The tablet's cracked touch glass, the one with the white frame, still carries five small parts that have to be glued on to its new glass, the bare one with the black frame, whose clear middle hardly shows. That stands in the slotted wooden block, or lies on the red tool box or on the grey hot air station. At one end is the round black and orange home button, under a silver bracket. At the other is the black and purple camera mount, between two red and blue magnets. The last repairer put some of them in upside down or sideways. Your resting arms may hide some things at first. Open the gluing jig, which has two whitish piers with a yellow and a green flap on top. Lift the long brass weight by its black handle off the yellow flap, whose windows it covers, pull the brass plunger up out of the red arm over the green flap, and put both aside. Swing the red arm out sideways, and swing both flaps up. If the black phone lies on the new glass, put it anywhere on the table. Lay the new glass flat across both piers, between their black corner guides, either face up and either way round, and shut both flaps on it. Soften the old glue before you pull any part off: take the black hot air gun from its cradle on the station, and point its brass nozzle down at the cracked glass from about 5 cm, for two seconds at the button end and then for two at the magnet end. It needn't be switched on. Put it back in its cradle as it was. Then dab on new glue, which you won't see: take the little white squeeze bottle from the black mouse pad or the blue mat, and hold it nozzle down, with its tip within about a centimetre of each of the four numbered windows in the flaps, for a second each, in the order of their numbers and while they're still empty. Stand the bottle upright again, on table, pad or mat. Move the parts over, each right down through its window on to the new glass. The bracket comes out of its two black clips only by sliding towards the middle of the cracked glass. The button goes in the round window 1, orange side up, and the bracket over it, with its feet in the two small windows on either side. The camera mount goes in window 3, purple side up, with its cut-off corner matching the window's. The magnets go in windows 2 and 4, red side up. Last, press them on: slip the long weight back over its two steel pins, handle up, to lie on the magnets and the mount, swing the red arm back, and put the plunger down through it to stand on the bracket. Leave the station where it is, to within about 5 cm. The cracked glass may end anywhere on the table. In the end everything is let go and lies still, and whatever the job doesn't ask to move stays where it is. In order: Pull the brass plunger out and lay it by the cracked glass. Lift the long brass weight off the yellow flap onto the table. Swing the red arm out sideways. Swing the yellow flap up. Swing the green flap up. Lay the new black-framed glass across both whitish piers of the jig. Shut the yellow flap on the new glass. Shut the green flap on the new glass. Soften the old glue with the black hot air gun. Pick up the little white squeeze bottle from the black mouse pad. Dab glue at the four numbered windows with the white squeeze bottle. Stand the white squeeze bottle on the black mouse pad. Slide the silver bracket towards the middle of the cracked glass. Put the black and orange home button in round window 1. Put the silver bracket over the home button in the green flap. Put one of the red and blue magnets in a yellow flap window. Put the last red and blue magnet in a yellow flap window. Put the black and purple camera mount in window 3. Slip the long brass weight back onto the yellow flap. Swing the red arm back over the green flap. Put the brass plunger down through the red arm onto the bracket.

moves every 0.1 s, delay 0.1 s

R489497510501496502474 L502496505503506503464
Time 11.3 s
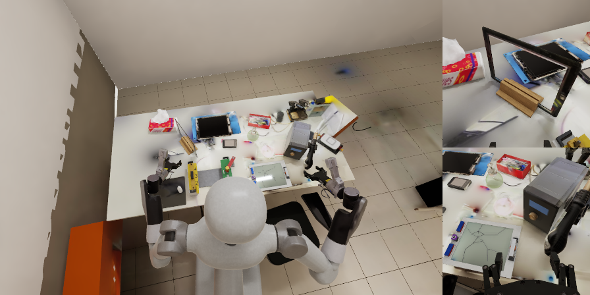C562 R616777361470559575594503535070e613777249 L425806391522558578596500472069e417793266

R478493519501493504474 L504491511505513506464
R462489529502487506483 L506488515508521510475
R451488535502483507500e523484531 L508485517510526512493
R445490534502480506500e525477533 L507488513510526514500
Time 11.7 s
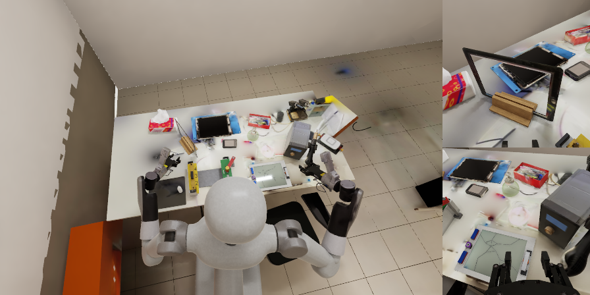C562 R604774369456555571588509547044e617776256 L428802395535553577587513452035e410789269

R444495528500478504500 L507489511510526515500
R441497524499477502500 L507492508510526516500
R440497522499477500500 L506493506510526517500
R439499517498477496500 L506494504509525518500
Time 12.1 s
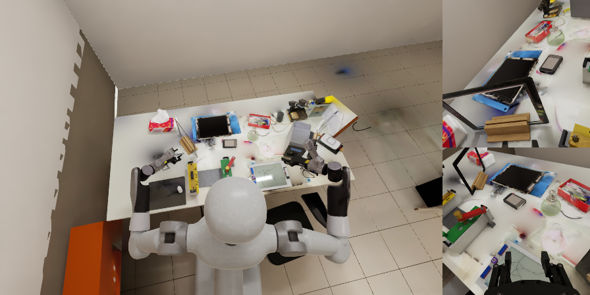C562 R577773381430552550565515575044e625765274 L433797399555551566552541425034e398779278

R438500514497477493500e504471560 L506494503509525519500
R438500511496479489500e493478564 L507494501508525520500
R437501509496480486500 L507495499508524520500e484472522
R433502504497483483500 L507495498508524520500e484470520
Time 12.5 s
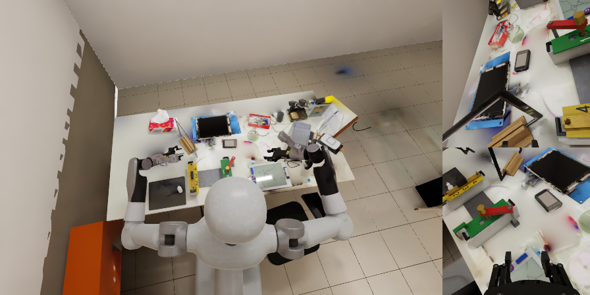C562 R556777384427563526545515588044e625758294 L436796398561559553514558420034e393772286

R432504499498486482500 L506497495507524522500
R433508492498490481500 L507498494507523523500
R435512487499493480500e467474550 L509497493507522522500
R438517480500497480500e480425542 L510498489506522523500e493477516
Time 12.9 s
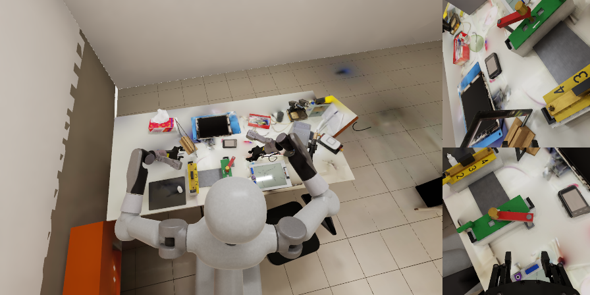C562 R530782383444582511535511593044e614753317 L439795396557573539468563429034e389763294

R444520477501500479500 L511499487505522524500e493475515
R460522479502505479500e471408531 L508501484505521526500
R467525476502506479500e464422528 L511502483505521525500
R484521483502506482500e471437518 L514504478503521525500
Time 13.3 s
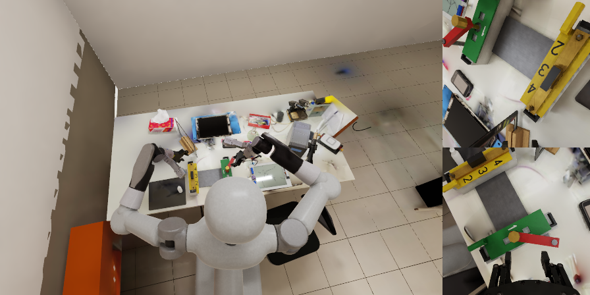C562 R511786377455589510533506594044e606735328 L443796389539587529429548449034e388755300

R496515490502504486500e479451510 L514506475502520526500e492460515
R503506498502502492500e488466503 L510508469503519528500
R502499502502500497500 L511510463502519528500
R501498501 L510510466501515522500
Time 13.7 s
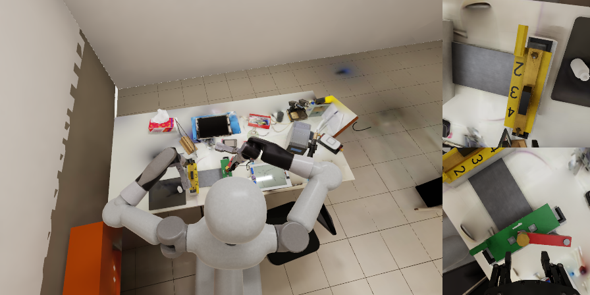C562 R508791373468594512537501593044e600720332 L449801377512596524405518473034e386743305

L506507473501511517500
Re497485498 L503503486501506508500
Re497486498 L500499498501503503500
L499499502
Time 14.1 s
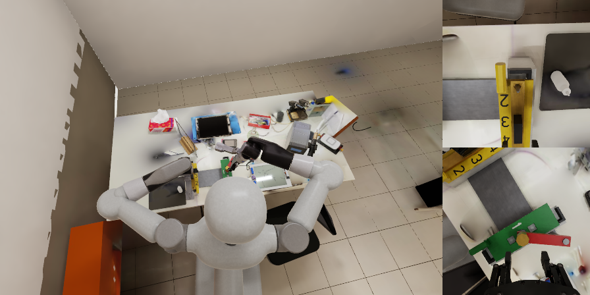C562 R508791373468594513537500593044e600717332 L451804368497597523401500486034e387731310

hold
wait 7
R497508500 L500506501
R494515500 L500513501
R491526500 L501518499
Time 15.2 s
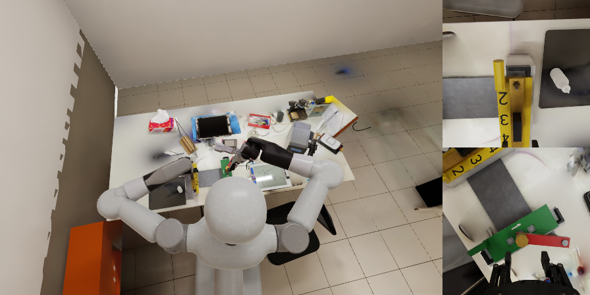C562 R508792373469594513537499593044e598716332 L451805369496597525401500487034e388731311

R489532501499501501500e486503508 L501518498e502494503
R491530501e486499507 L502518498e502491504
R495523503 L500515501
R497511503500500499460 L500509501501500500465
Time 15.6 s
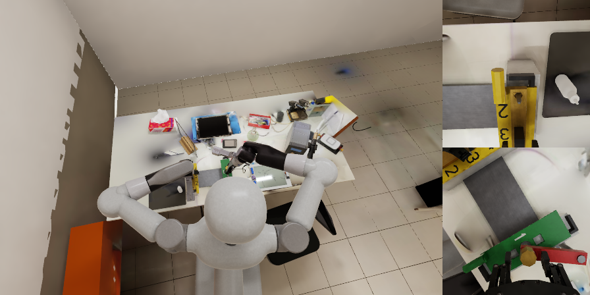C562 R503804374468594513537500593044e594717335 L452812369496597524401500487034e388730312

R500505500500500499460 L500504499500500499465
R501501501500501500469 L501501498500500499477
R501501500500501500477 L500501498499499500486
R501501500500500500477 L500501498499500500486
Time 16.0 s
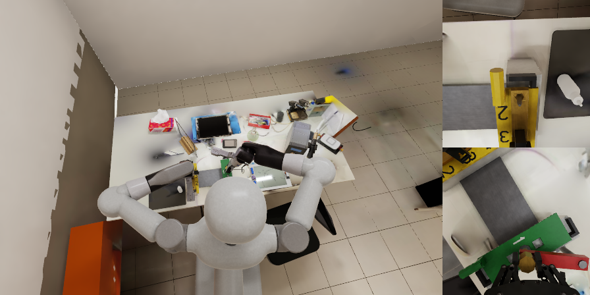C562 R503805374468594513537500593024e593718335 L452813369496597525401500487014e389730312

R501501500499500500477 L501501498499500499486
R501497500 L501495498
R501493501 L501490498
R500485501 L500484499e500485500
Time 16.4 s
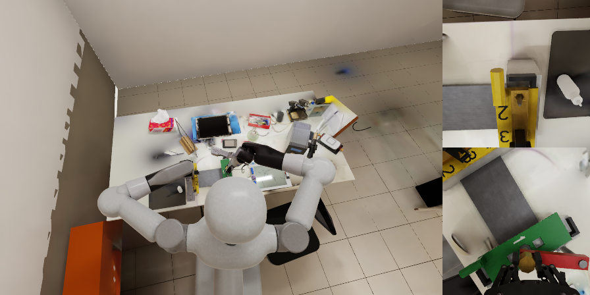C562 R503804374468594512537500593024e593717335 L452812369497597524401500487014e389730312

R500479501e499479495 L501481499e500482499
R500475501e499476494 L498473502
R500473502 L495467505
R507473508 L478476524
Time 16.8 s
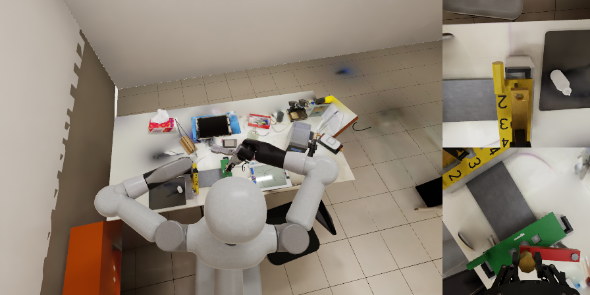C562 R503797374468594512537501593024e593711334 L451804369496597523401500487014e388724311

R513471514 L463489540e497490494
R531481531e511485489 L453497545e499492498
R543493542e512491490 L452498546
R551500548501503500490 L453502546
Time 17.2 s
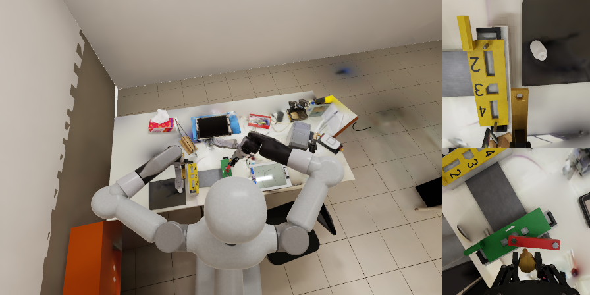C562 R511789380468594511535501594024e595706331 L436800384497597524401500488014e388722310

R550500546 L455505545
R550501545 L465522534
R550501545 L476536525
R541518538 L489549509
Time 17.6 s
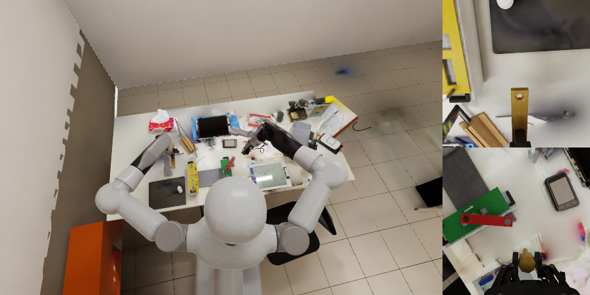C562 R530789398468594512536501593024e597707330 L420805400497597525401500487014e390724314

R533535530e500529510 L497552501
R517552513e502537511 L501551497
R505558503 L501548498
R501560498 L501533499e504518504
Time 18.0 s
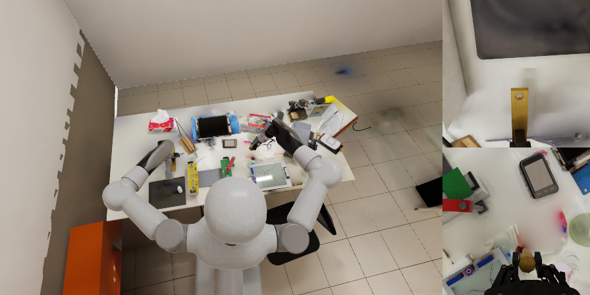C562 R541803408468594513537500593024e597716333 L418824402497597525401500487014e393730318

R501557498 L501520498e502514501
R500540498 L501507500
R501525498e500519501 L501502500
R501510501e502512500
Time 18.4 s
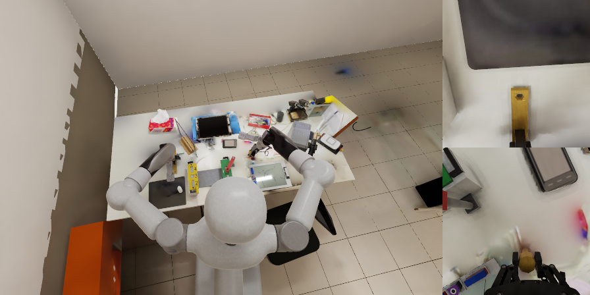C562 R541821408468594512537500593024e595726335 L418831401497597524401500487014e394735319

R501504499
R502502500
R502502500
R502502499
R502502499
R502502500
R502502500
R502502500
R502502500
R502502500
R502502499
R502502499
R501501499500500499517 L500500500500500500514
R501501499500500499517 L500500500500500500514
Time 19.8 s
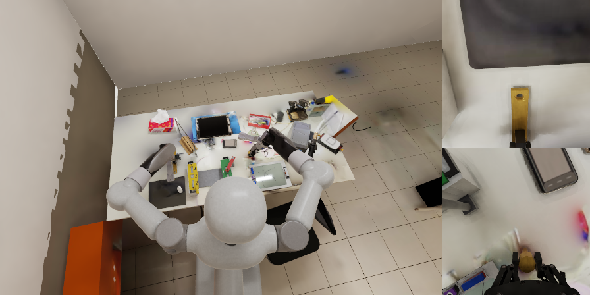C562 R541822408468594513538500593025e596728335 L418831402497597524401500487014e394735319

R501501499500500500515 L500500500500500500512
hold
hold
hold
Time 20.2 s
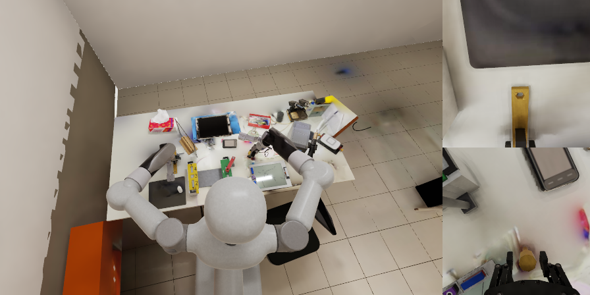C562 R541823408468594512538501593040e596728335 L418831402497597524401501487026e394735319

hold
R500493501 L500489500
R500487501 L500478500
R500471501 L502465500
R500458501 L503460500
R488451496501501499460 L505454498
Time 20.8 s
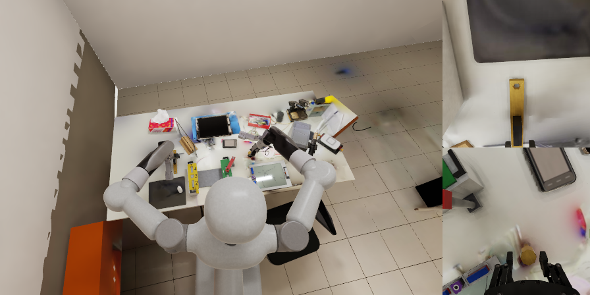C562 R541816407468594512537501593040e597725334 L418822401496597524401500486026e392731317

R477451489502501498460 L508452494499500500500
R457469477502501498473e501495499 L521465477495499501506
R446487471501503497494e494509505 L534480462492499502506
R438500461499502498500 L540493452489500503500
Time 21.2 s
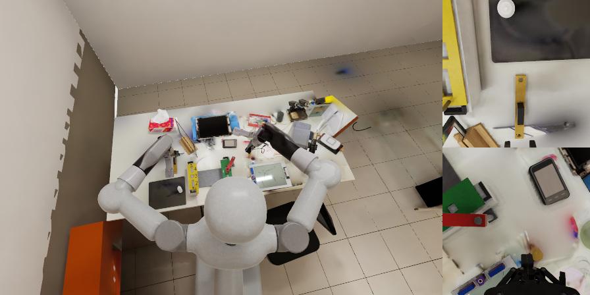C562 R530801402472595515541497591000e597719333 L423807394494598519401497485029e391725315

R437501461500501497500 L541498450488500503500
R438502461500501497500 L543500449488501503500
R438503461499501497500 L543501449488501503500
R459518473e470502510 L542501448488500503500
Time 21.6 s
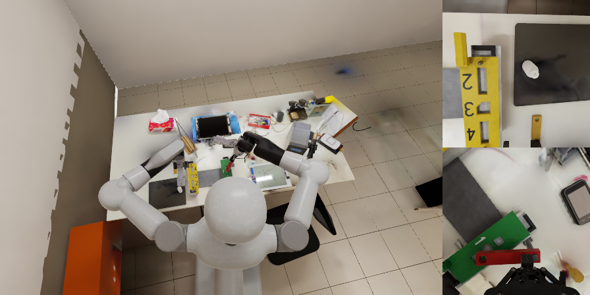C562 R503802386478596516547496588000e589727338 L441807371490599499402490484031e394720319

R481529488e481501506 L540499449488500504500
R506522490 L539499449488501504500
R515511482 L539499449488501504500
R524504482 L529507458491501503500e528483518
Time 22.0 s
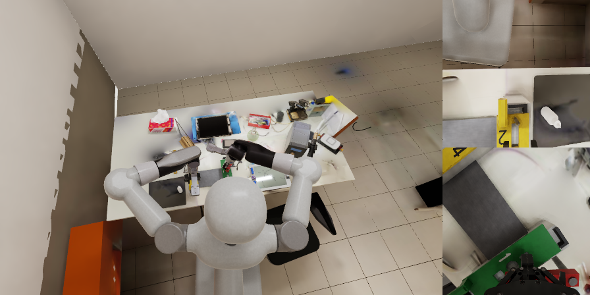C562 R501810381479596516545495589000e585727339 L456807353486598484403484485031e402713325

R528502485e524482490 L518514469494501503500e523490515
R532501491e522477489 L505520481497500502500
R534497498 L499523488
R534497505 L496515493499500501489e509495504
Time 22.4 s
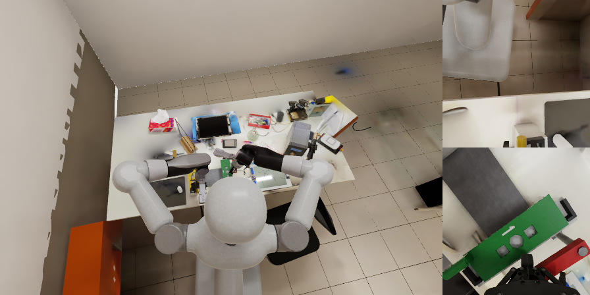C562 R513811375478596515545496589000e595722335 L462814342483596478403480486031e410709330

R532498509 L498505495499500500489e511487503
R525499511e509485492 L492492498501501493492
R518499509e503483495 L486486495501501486500
R510497508 L480484496502499484500
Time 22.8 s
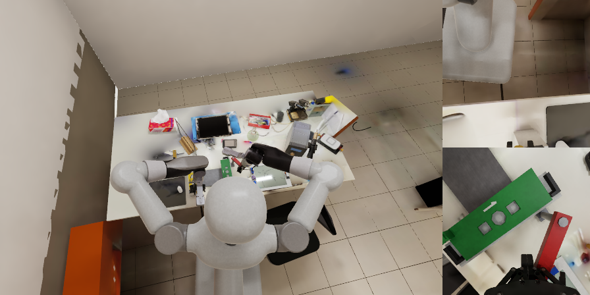C562 R522811377478596515545496589000e601720331 L460814341490597478402487487021e407707327

R504498505 L476486496502499485500
R501498503 L474492495502499485500
R501499502e494488501 L473496495502499484500e458532442
R501499502e493485501 L472503494502498484500e465538443
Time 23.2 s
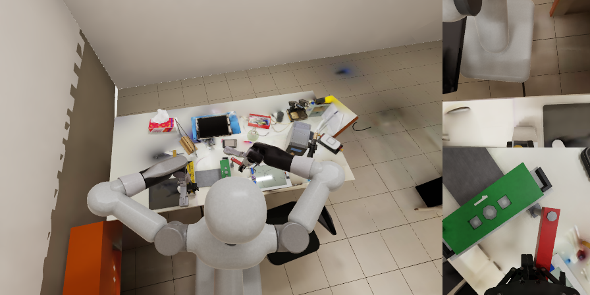C562 R523811378478596515545496589000e601717331 L452808340513597482401511488021e389711308

R501497503 L475508495502498483500
R500497502 L485506497500498490500
R500498502 L494503499
R500499502
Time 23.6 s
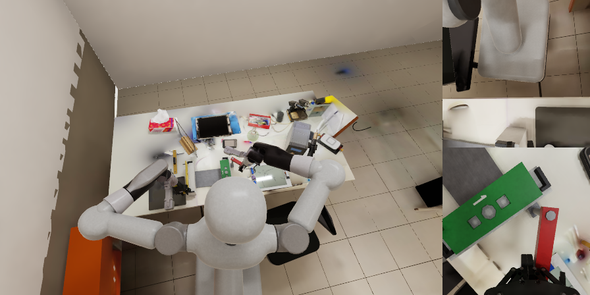C562 R523811378478596515545496589000e599714331 L444810338530594484405528487021e379722291

R500499502
R500499502
R500499502
R500499502
R500499502
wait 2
R495489498 L497500500500501500500
R490480495 L493500501500502500500
R485480489500492498500 L495500502
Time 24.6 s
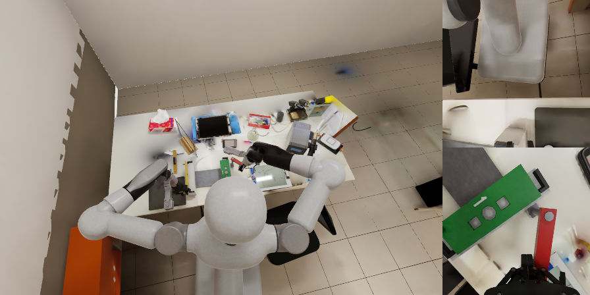C562 R523808378479596516546495589000e599713331 L444810338530594483405528488021e379722291

R484485484499484497500 L497500502
R485493481498475495500e479479503 L496493503501500501506e498505495
R487500481498470494500e475478504 L494486504501500501506e498505493
R489502482498468494500 L493476507501499500505
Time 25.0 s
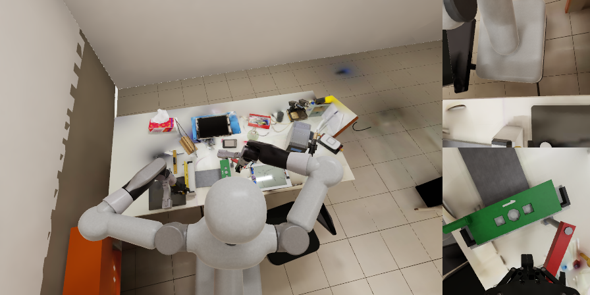C562 R517803372480598509520495598000e593706332 L442809339529594483405528489024e379722291

R490502481498468494500 L490469512501499501500
R490502482498469493533 L490468535504494507500
R489502482498469494533e477496506 L492473554506489513500
R489503482498468494525e479501506 L496476562508488515500
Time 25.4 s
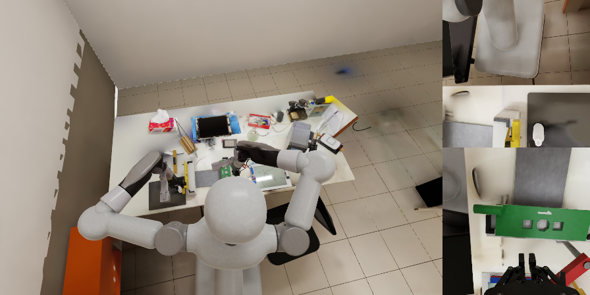C562 R512804366486599499473497596017e582700333 L438798347524596486404522482027e380719293

R488504480497468494507 L497479563508488515500
R488504479497468494500 L499482563510489514500
R489503481498468494500 L500483563511489514500e533469538
R489503482498469494500e477504505 L501484563513489514500e536470536
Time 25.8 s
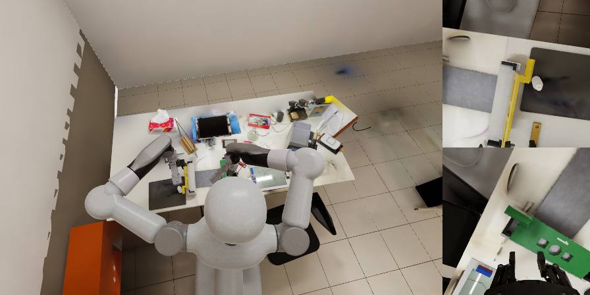C562 R508805359497600492432503573033e573700335 L437791373506600501406506467027e390709309

R489503481498469494500e478507505 L501483565514490514500
R487504479497468494500 L505485564515491513500
R488503479497468494500 L508488563516491512500
R488503480497468494500 L512490562517493510500
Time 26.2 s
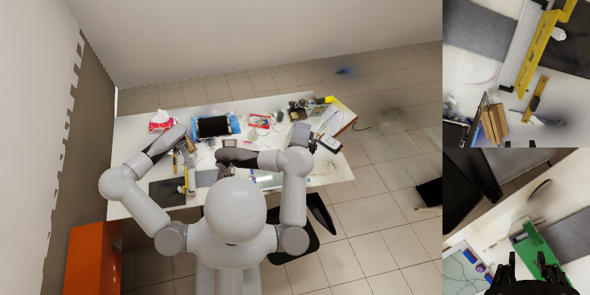C562 R504805353509599492407512535033e563700337 L439784399486597520412497452027e404701322

R488504481497468494500 L514491562518493509500
R491511483498473495500 L513494548515495507500e535499521
R495517484498479496500 L511497534511497505500e527500515
R501523488498489498500 L503498517505498503500
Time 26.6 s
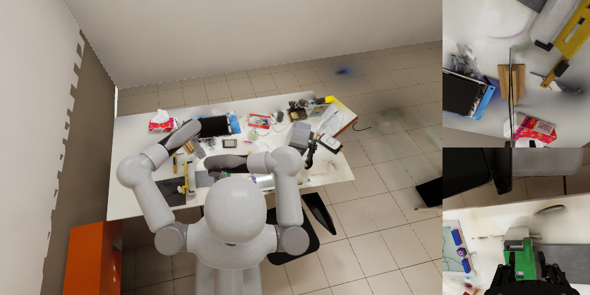C562 R500807347519598496402519495033e553702337 L444781420474588539417500444027e418701331

R505527492499497499500 L500499506
R505518495499500499488e502515506 L498499501
R502507494498500499488e503511505
R500502495498500500492
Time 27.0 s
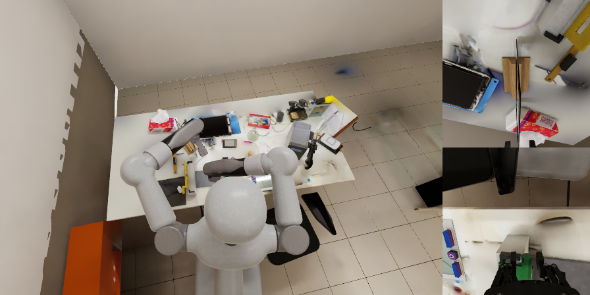C562 R500815345521598496403521488022e551706338 L445781423472587541418501443027e421701333

R501501498
R501501498
R501501498
R501501497
R506497498499501505500
R511493499498500510500
